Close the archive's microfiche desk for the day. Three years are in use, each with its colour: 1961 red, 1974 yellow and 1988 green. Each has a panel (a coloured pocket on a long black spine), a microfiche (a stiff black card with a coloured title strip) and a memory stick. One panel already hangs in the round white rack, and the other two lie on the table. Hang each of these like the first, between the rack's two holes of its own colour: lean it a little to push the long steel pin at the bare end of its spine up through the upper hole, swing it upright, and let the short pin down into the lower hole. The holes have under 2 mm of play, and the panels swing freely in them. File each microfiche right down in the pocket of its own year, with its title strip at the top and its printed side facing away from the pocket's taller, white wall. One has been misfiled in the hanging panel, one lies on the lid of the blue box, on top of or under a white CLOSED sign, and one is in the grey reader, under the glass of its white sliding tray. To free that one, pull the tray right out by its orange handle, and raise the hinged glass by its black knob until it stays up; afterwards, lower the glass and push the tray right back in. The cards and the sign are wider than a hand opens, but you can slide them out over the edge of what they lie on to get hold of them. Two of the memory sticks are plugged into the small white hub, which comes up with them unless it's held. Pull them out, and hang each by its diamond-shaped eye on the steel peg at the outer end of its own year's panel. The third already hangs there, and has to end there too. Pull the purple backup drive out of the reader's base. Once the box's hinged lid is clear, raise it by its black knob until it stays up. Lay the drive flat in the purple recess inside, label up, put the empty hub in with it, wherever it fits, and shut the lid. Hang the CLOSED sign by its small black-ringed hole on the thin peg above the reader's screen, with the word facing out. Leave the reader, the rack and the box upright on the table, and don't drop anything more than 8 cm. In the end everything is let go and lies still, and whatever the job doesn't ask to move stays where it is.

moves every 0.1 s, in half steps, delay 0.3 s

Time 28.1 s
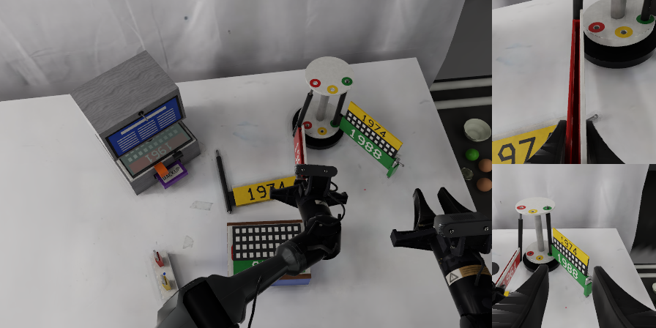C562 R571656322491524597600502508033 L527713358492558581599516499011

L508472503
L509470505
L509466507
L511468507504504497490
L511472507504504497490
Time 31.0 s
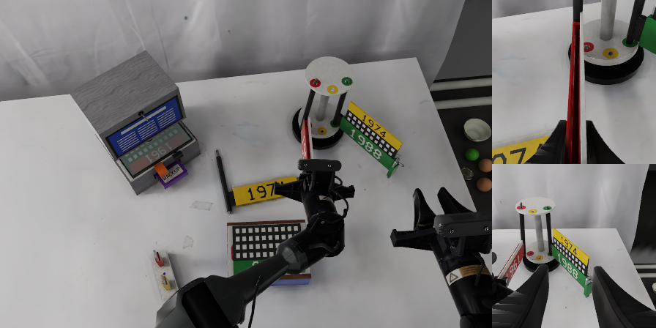C562 R571656322491524597600502508033 L531708359497555583600508498011

L508500501503498494490
L504508500
L504518498
L502516498
L500512498
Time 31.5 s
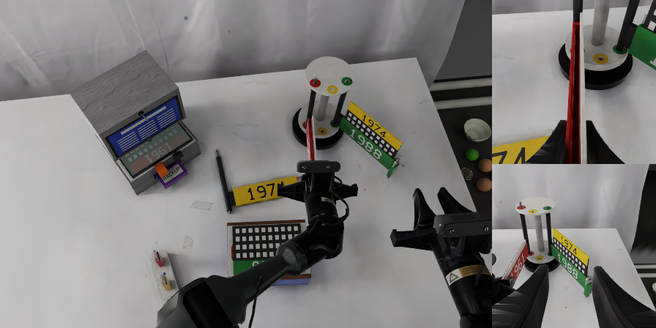C562 R571656322491524597600502508033 L533708359501553585600500499011

L500512498
L500510498
L500512500
L500514502502500502490
L502514502
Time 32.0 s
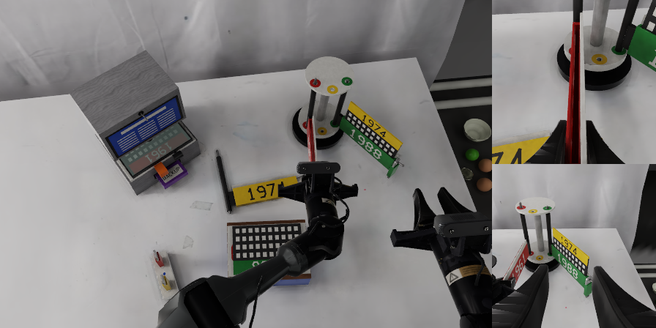C562 R571656322491524597600502508033 L534709360502552585600499499011

L502516502504500500490
L500516502
L500516502504500500490
L500516502
L500516502504500502490
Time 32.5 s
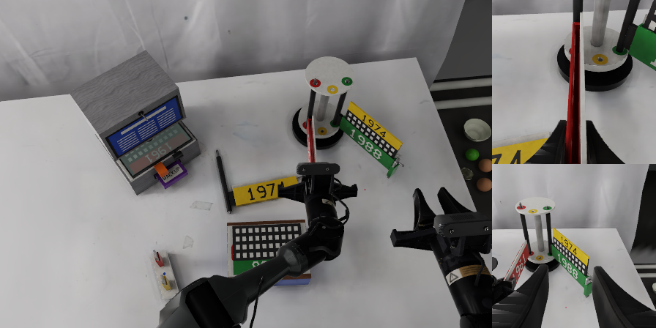C562 R571656322491524597600502508033 L534710360501550586600499499011

L500514502
L500512500
L500510498
L500510498
L500510498
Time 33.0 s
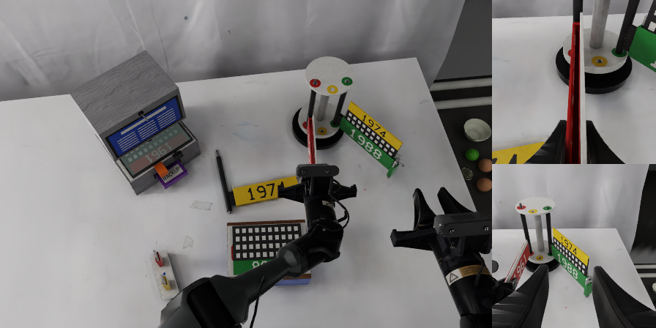C562 R571656322491524597600502508033 L534711361502548588600498499011

L502508498
L502508498
L500506498
L500506500
L500506500
L500504500
hold
L502494500
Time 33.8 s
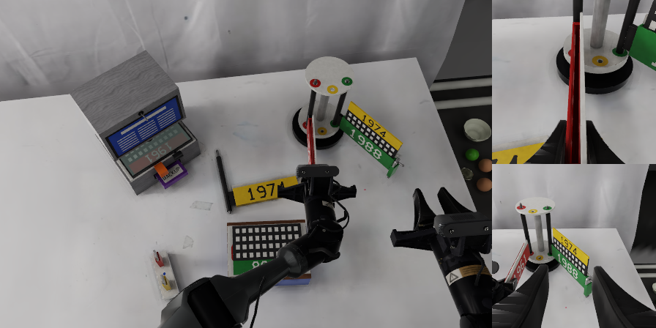C562 R571656322491524597600502508033 L534712361502548588600499499011

L500496500
L500494500
L500496500
L502496498
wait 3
L500496500500500498523
L500498500500500498523
L500498500500500500517
hold
hold
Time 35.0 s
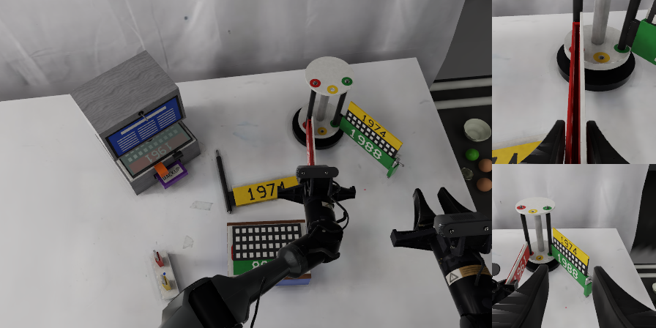C562 R571656322491524597600502508033 L534713361501548588600499499023

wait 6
L498482482
L499466462
L493454445498498500500
L487448438496496500500
L457458456486490500500
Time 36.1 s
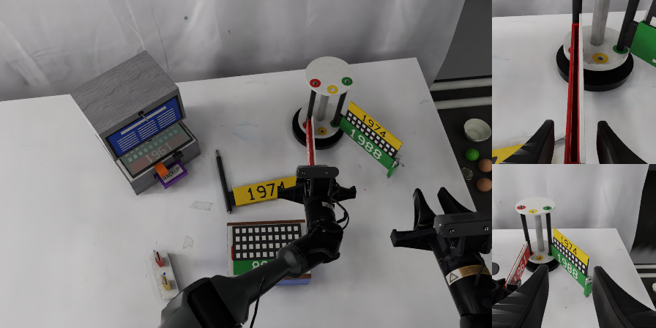C562 R571656322491524597600502508033 L533711360502548588600499498032

L428470477475482503500
L398508512465478508500
L374542539456476511500
L363562554453478508500
L362564556451482504500
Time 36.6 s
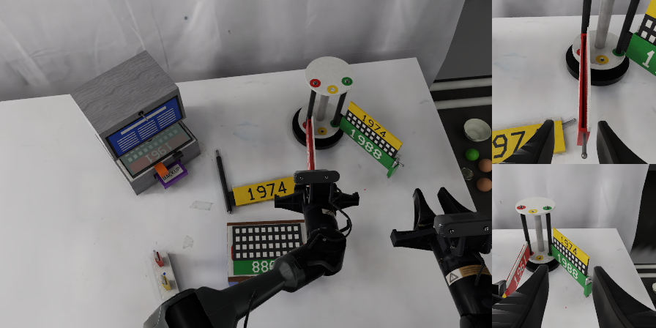C562 R571656322491524597600502508033 L529700351499554584600498503032

L368556555452486498500
L371550551455488492500
L380550546459492489500
L386552541461494485500
L412546532469496486500
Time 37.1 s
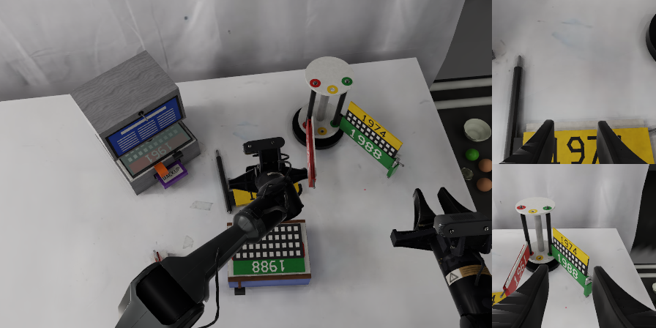C562 R571656322491524597600502508033 L505708360487576564599504516032

L435538522477498489500
L464528512487500494500
L487520505492500497500
L500516500
L502516500
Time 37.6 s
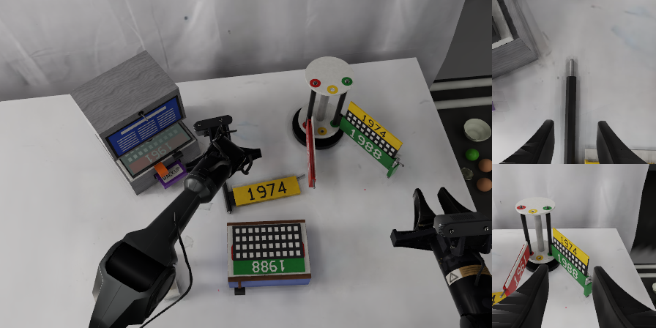C562 R571656322491524597600502508033 L481715369491590543598499522032

L500516498
L500516500
L500514500
L502510500
hold
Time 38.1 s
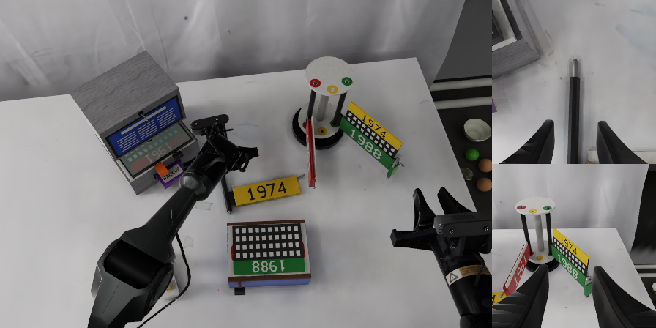C562 R571656322491524597600502508033 L481716369492591541598499522032

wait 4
L497516508
L494532517
L495548526
L492554531
L490548531
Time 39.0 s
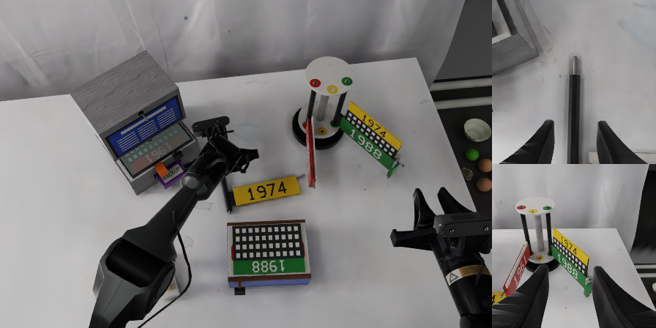C562 R571656322491524597600502508033 L481718369492591540598499522032

L491542527
L493528523
L494520519
L494508513
L495502509
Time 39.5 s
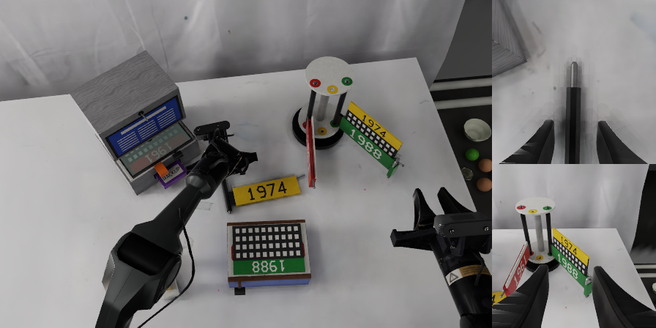C562 R571656322491524597600502508033 L480729373491592539598500522032

L497498508
L495498507
L495498507504500498467
L495500505504500498467
L496500503502500500481
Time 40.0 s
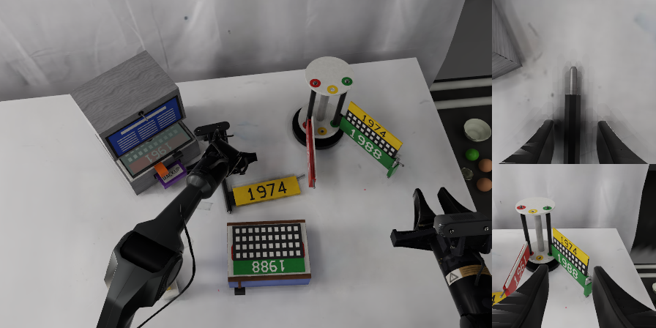C562 R571656322491524597600502508033 L480731374492592539598500522032

L496500502500500500489
L496500502500500500489
L496500502500500500489
hold
hold
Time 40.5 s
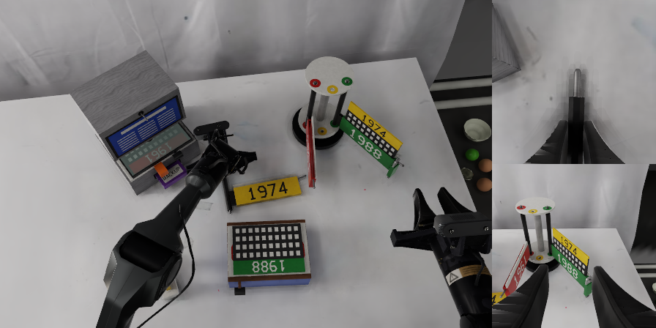C562 R571656322491524597600502508033 L480731375492591540598499521012

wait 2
L491480491496508502490
L484460484492516503490
L480436479487532505490
L485414476488544503490
L518394486499552494490
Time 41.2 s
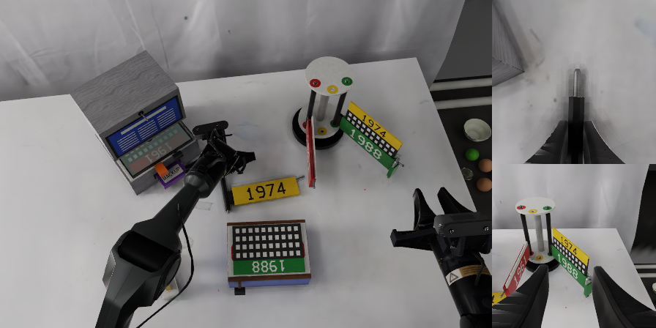C562 R571656322491524597600502508033 L479730375493592540598500519012

L548382500510556487490
R492506519505498505506 L574376507521558480490
R484510536513496510506 L584372508525558479490
R453518553518484520500 L586370508531556478490
R426522560521472529500 L583368510535554476490
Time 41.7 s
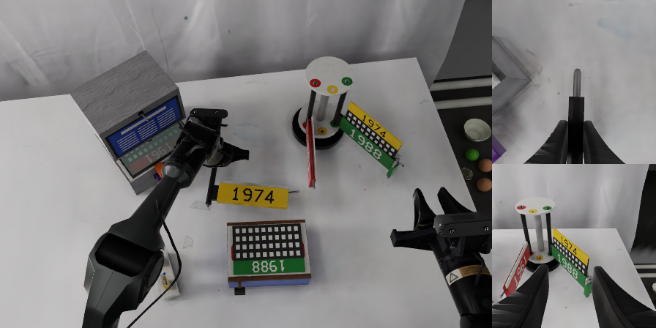C562 R571656322491524597600502508034 L479715373507593537599498487012

R422512547518472532500 L582366508539552477490
R428510526509468529500 L556400505528536483490
R415512516502458532500 L556398503532534484490
R403526506489448539500 L560388501536536482490
R393536499481444544500 L570368500545544479490
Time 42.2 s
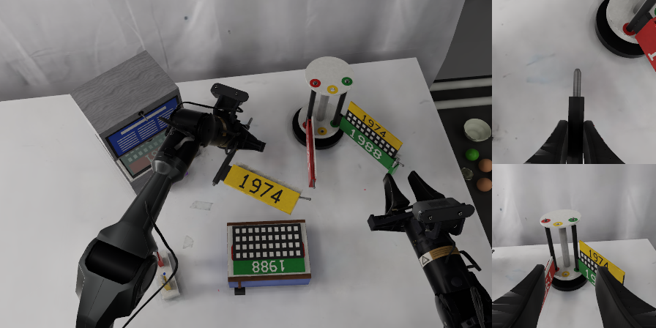C562 R561661332478513597597515520039 L495694375536582545586490450012

R399532490470444549500 L573352497553546478490
R405530482464446550500 L572346491555544478490
R420528478456450547500 L566354488555538480490
R430522477457454541500 L560362485553534480490
R452516482464466530500 L548386484542526483490
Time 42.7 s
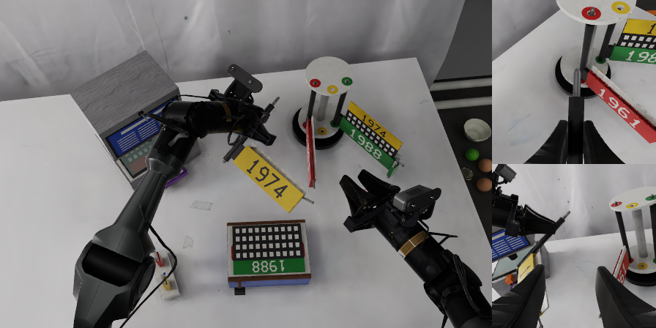C562 R544666334447512584580539545039 L505678376555567550570496428012

R468514484473476521500 L540406483534520486490
R485504492485486510500 L528434483522512489490
R494498497493494505500 L520456486511506491490
R500494500 L514468488505502493490
R502494502 L511474489503502494490
